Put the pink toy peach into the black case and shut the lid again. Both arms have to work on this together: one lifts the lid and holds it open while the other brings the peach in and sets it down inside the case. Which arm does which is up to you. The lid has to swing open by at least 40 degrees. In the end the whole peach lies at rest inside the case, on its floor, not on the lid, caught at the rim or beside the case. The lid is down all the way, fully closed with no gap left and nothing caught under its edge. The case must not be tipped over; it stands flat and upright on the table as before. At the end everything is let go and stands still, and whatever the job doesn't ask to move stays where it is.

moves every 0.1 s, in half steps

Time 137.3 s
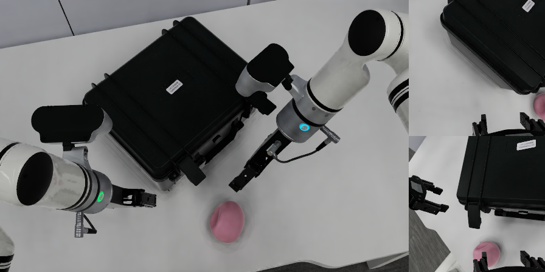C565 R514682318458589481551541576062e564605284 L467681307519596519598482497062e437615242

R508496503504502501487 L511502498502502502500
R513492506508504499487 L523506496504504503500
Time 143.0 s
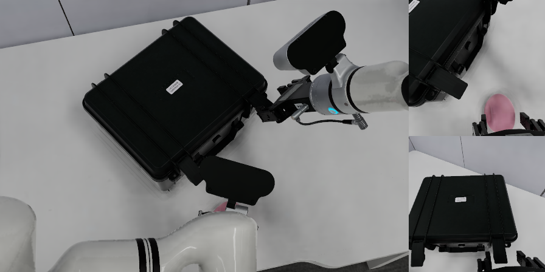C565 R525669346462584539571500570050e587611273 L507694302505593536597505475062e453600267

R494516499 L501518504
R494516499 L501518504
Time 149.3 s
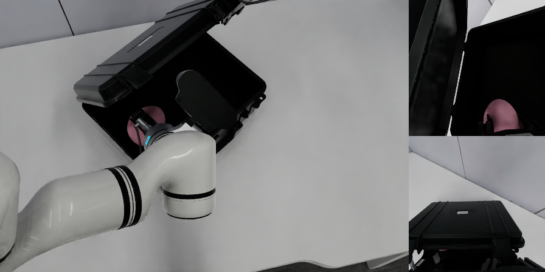C565 R507635365478595523571499570022e553566302 L473680342476578558570555455042e451590274

L498528502
L500526502e511526484
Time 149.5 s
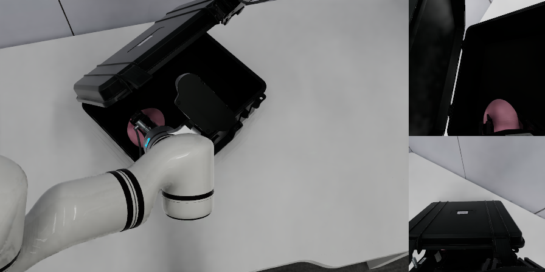C565 R507635365478595523571499570022e553566302 L473683343476578558570555455042e452592273

L500524500e511524484
L500524498
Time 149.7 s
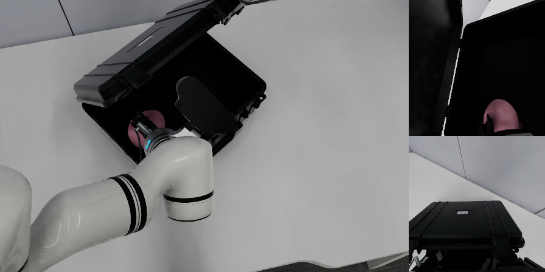C565 R507635365478595523571499570022e553566302 L473685343476578558570555455042e453594272

L500520500
L500518500
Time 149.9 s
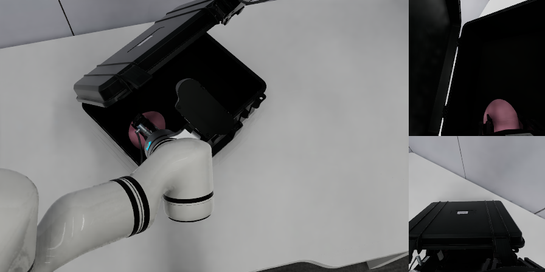C565 R507635365478595523571499570022e553566302 L473687343476578558570555455042e454595271

L500516500
L500516500
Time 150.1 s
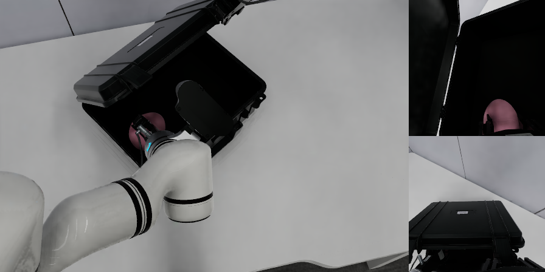C565 R507635365478595523571499570022e553566302 L473689343476578558570555455042e455595271

L500512500
L500510498
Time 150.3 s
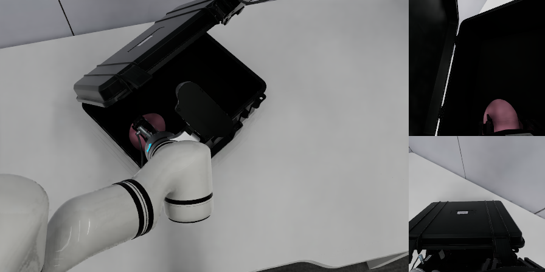C565 R507635365478595523571499570022e553566302 L473690344476578558570555455042e456596270

L500510498
L500512498
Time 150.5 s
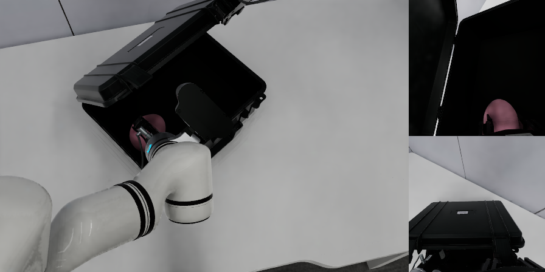C565 R507635365478595523571499570022e553566302 L473690343476578558570555455042e456596270

L500510498
L500510498
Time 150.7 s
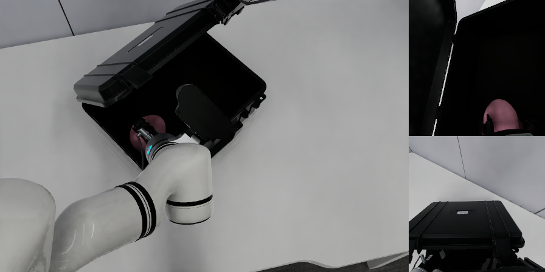C565 R507635365478595523571499570022e553566302 L473691343476578558570555455042e457597270

L500510498
L500508498
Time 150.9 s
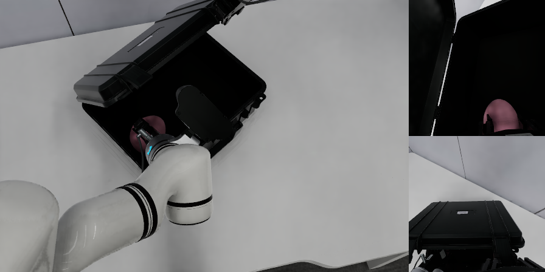C565 R507635365478595523571499570022e553566302 L473692343476578558570555455042e457597269

L500508498
L500508498
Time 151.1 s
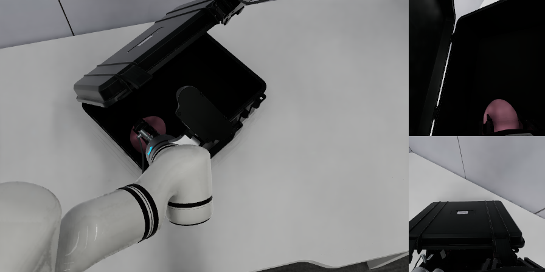C565 R507635365478595523571499570022e553566302 L473693344476578558570555455042e458597269

L500508498
L500506498
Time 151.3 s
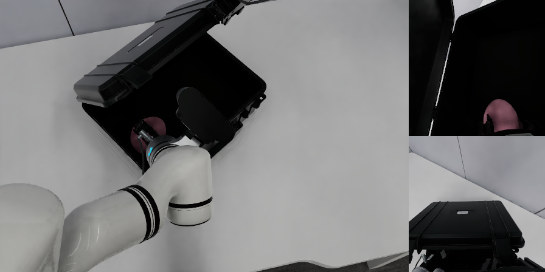C565 R507635365478595523571499570022e553566302 L473693343476578558570555455042e458598269

L500506498
L500506498
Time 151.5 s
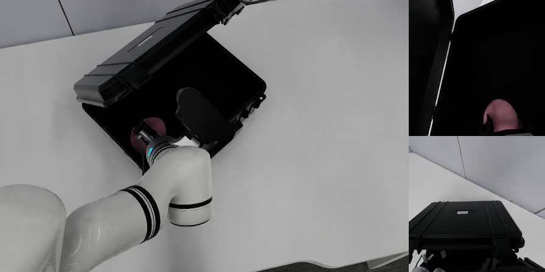C565 R507635365478595523571499570022e553566302 L473693343476578558570555455042e458598269

L500508498
L500508498
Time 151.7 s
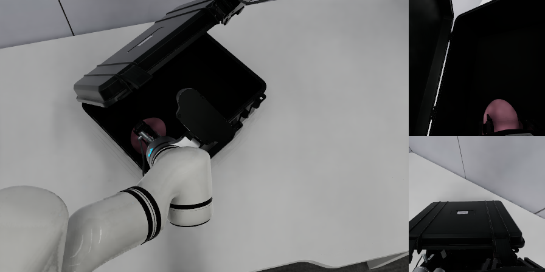C565 R507635365478595523571499570022e553566302 L473694343476578558570555455042e459598268

L500508498
L500506498
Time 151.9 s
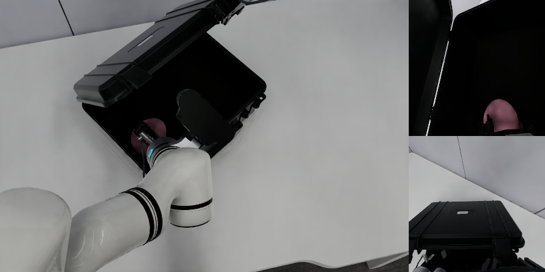C565 R507635365478595523571499570022e553566302 L473695343476578558570555455042e459598268

L500504498
hold
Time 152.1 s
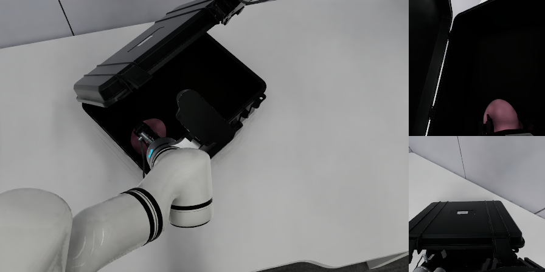C565 R507635365478595523571499570022e553566302 L473695343476578558570555455042e459598268

hold
hold
hold
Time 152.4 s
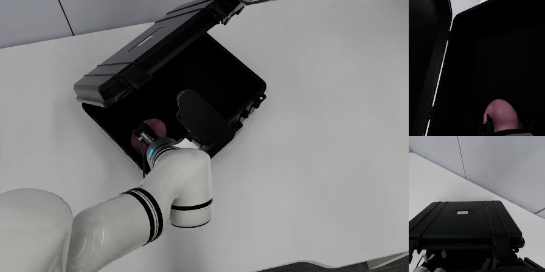C565 R507635365478595523571499570022e553566302 L473695343476578558570555455042e460598268

L500502500500500502520
L500502500500500502520
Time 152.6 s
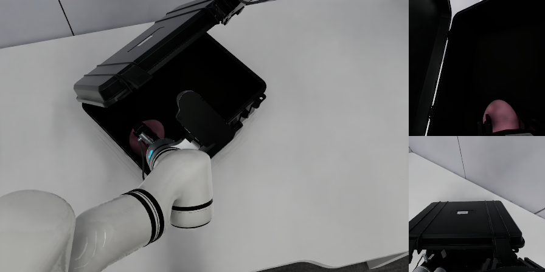C565 R507635365478595523571499570022e553566302 L472695343476578558570556455052e460599268

L502500500500500500514
hold
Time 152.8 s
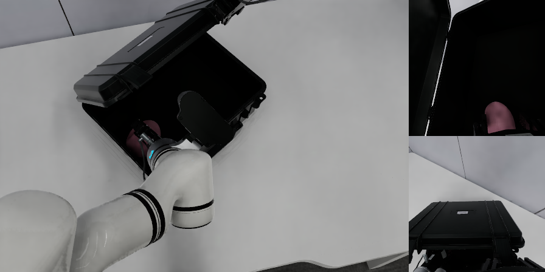C565 R507635365478595523571499570022e553566302 L473695343476578558570556455060e460599268

hold
hold
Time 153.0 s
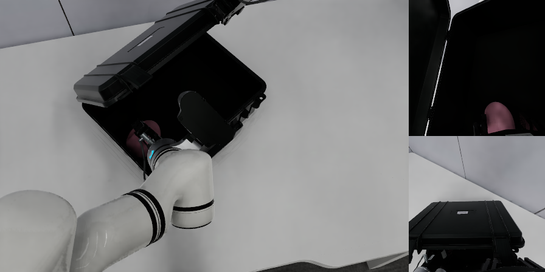C565 R507635365478595523571499570022e553566302 L473695343476578558570556455060e460599268

hold
L500488500
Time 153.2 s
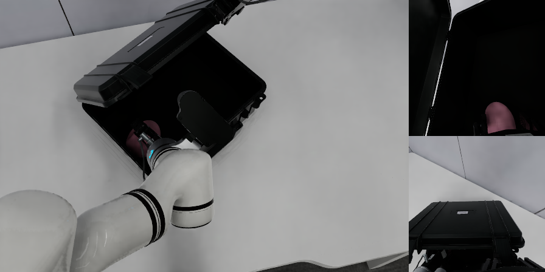C565 R507635365478595523571499570022e553566302 L473695343476578558570556455060e460599268

L500476500
L498458500
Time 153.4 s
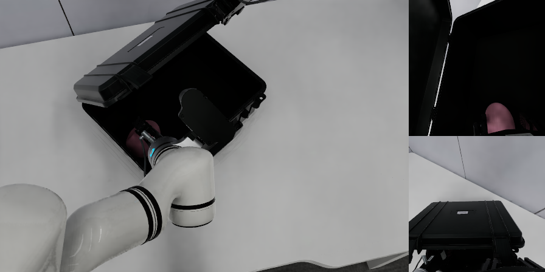C565 R507635365478595523571499570022e553566302 L473693343476578558569555454060e459598269

L496446497
L501430484
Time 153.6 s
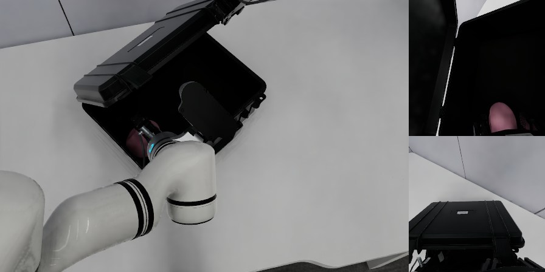C565 R507635365478595523571499570022e553566302 L474686342476578558570555454060e454594271

L503420472
L491424460499502496500
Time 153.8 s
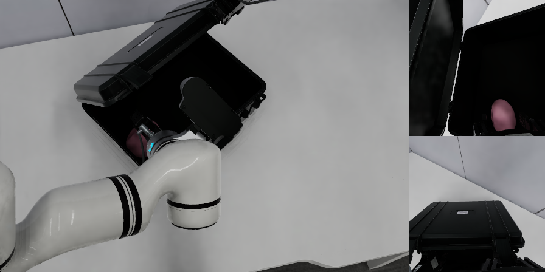C565 R507635365478595523571499570022e553566302 L475680339476578558570555454060e450592273

L479432449498502491500
L460442440496500491500
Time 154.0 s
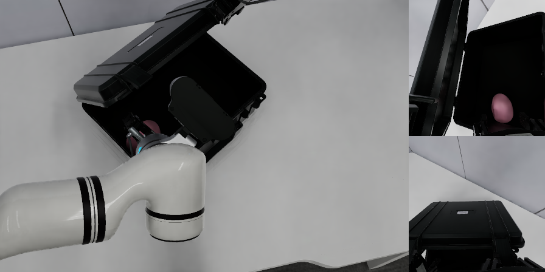C565 R507635365478595523571499570022e553566302 L473671333481579558571552452060e440587274

L459450436494502489500e408484479
L455452433494502489500e408486469
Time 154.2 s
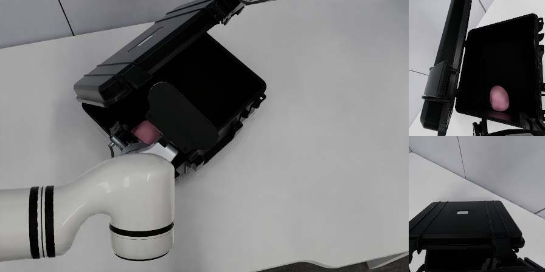C565 R507635365478595523571499570022e553566302 L470665326486582556573547450060e431585271

L455454433494500487500
L462460442496500489500
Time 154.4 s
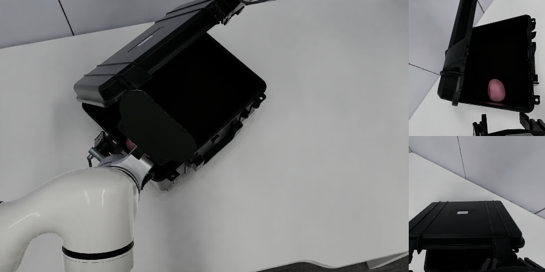C565 R507635365478595523571499570022e553566302 L466661319490583555574543449060e423583268

L464464451498500491500
L479480472
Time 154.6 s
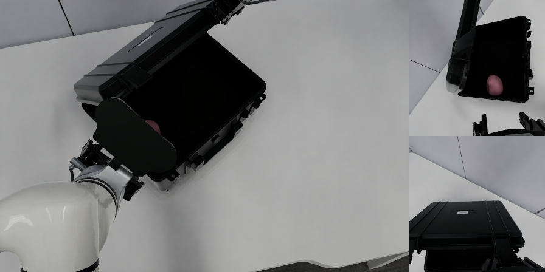C565 R507635365478595523571499570022e553566302 L464658315493584554575541448060e418581266

L487496492
hold
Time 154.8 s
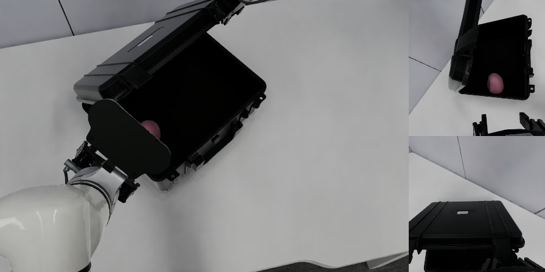C565 R507635365478595523571499570022e553566302 L463657314492584554575540448060e417581265

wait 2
R507508493
R513516486504500503490
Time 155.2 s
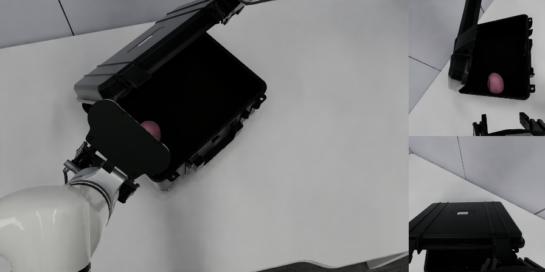C565 R507635364477594524571499570022e555568302 L462657314492584554576540448060e417581265

R518524481
R522528482502500500490
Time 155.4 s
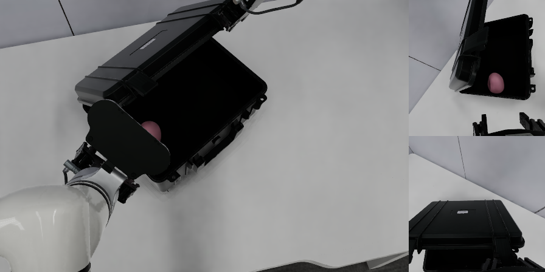C565 R509636363476594525571499570022e560573302 L462657314492584554576540448060e417581265

R519526483502500502490
R520526481
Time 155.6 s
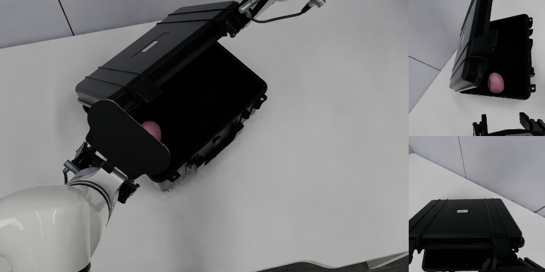C565 R510638362475593526571499570022e563576302 L462657314492584554576540448060e417581265

R518528481502500502490
R515528484
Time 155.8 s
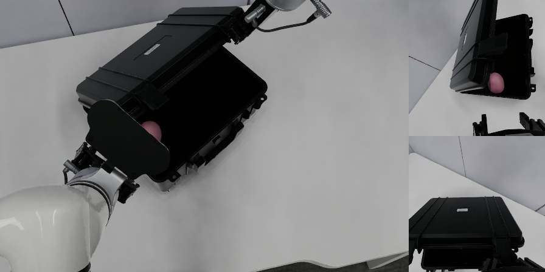C565 R512640360474593527571499570022e566581301 L462657314492584554576540448060e417581265

R517530483502500502490
R515528484
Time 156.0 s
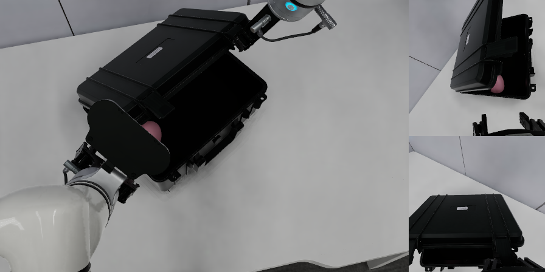C565 R513643358474592528571499571022e569584299 L462657314492584554576540448060e417581265

R515528484502502502490
R513526484504502503490
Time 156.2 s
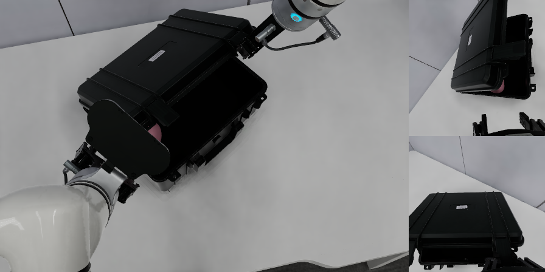C565 R514644357473592528571499570022e571586298 L462657314492584554576540448060e417581265

R513528484
R513530486502500502490
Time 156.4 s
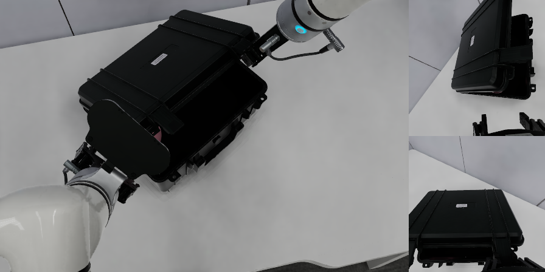C565 R516647355473592529571499570022e573590296 L462657314492584554576540448060e417581265

R510528490504500503490
R510528488504500503490
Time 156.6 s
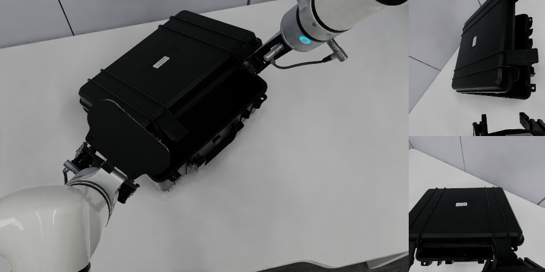C565 R517650354471591530571499570022e576593294 L462657314492584554576540448060e417581265

R510528488503500505490
R510528490
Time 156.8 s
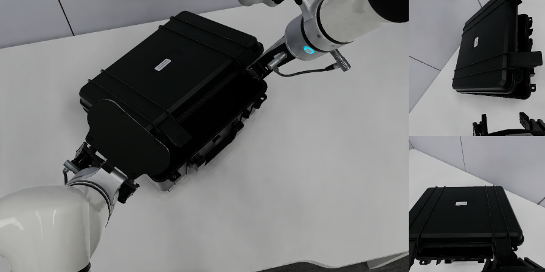C565 R518652353470590531571499570022e578596292 L462657314492584554576540448060e417581265

R510530490502502502490
R508528491504502503490
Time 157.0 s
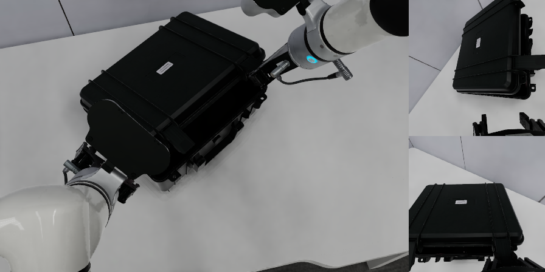C565 R519655352470590532571499570022e580598290 L462657314492584554576540448060e417581265

R508530491503500505490
R506528491
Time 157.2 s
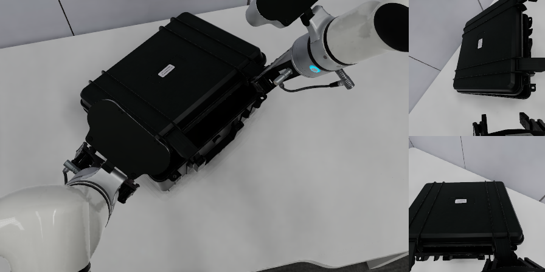C565 R520658351468589533571499571022e581600287 L462657314492584554576540448060e417581265

R506528491504502503490
R506528491
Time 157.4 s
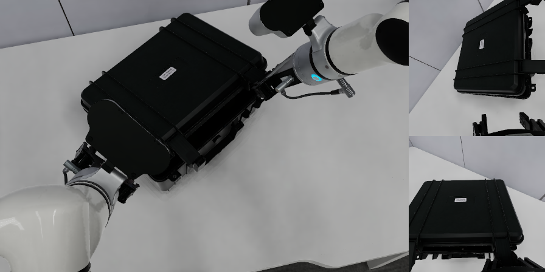C565 R521661350468588534571498570022e582602285 L462657314492584554576540448060e417581265

R506530491503500505490
R503526494
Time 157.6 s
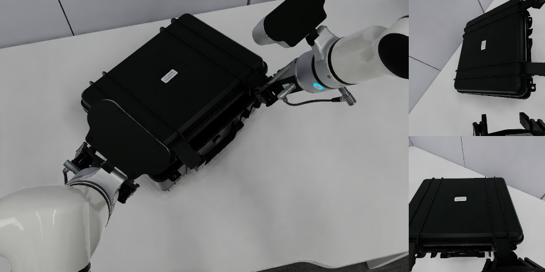C565 R522663350467587535571498571022e584604283 L462657314492584554576540448060e417581265

R503526494501502504490
R503524494
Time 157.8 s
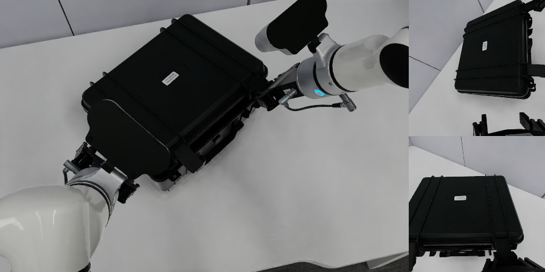C565 R522666349466587536571499570022e584606281 L462657314492584554576540448060e417581265

R501522494502502502490
R501520496
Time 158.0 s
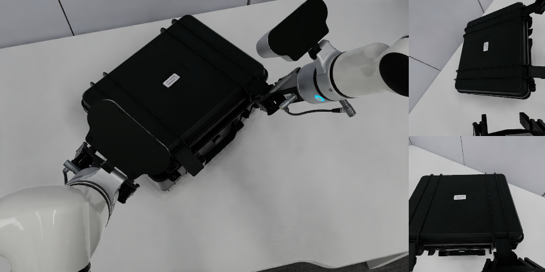C565 R523667349466587536571499570022e585607280 L462657314492584554576540448060e417581265

R501516496502500502490
R501514496
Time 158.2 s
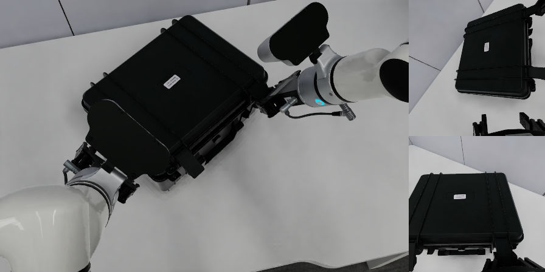C565 R523669348465586537571499570022e585608278 L462657314492584554576540448060e417581265

R501514496502500502490
R500512498
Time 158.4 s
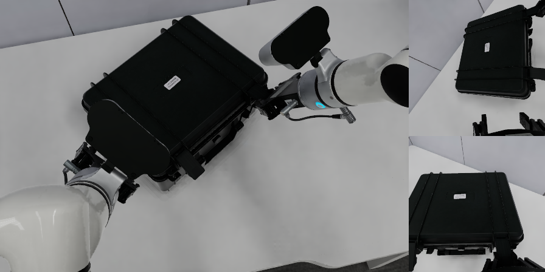C565 R523670348465586537571499570022e585608277 L462657314492584554576540448060e417581265

R500510498
R500512498502502502490
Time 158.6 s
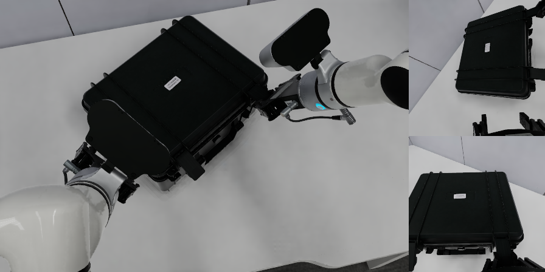C565 R523671348465586538571499570022e586609277 L462657314492584554576540448060e417581265

R500512498
R500510498
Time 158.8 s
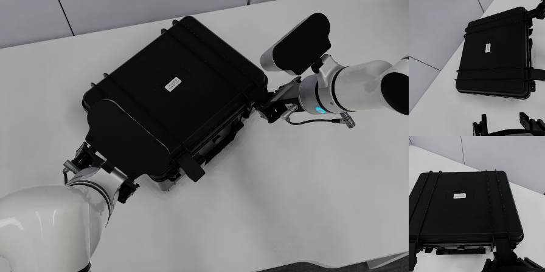C565 R523672348464585538571499570022e586609276 L462657314492584554576540448060e417581265

R498508498
R498508500
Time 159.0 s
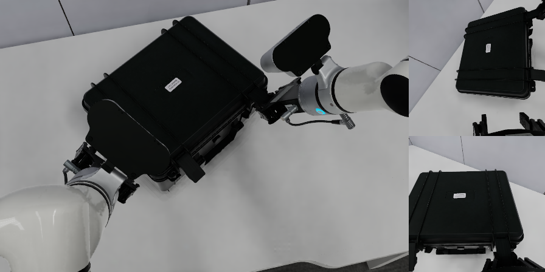C565 R523672348464585538571499570022e586609275 L462657314492584554576540448060e417581265

R500508500
R500508500
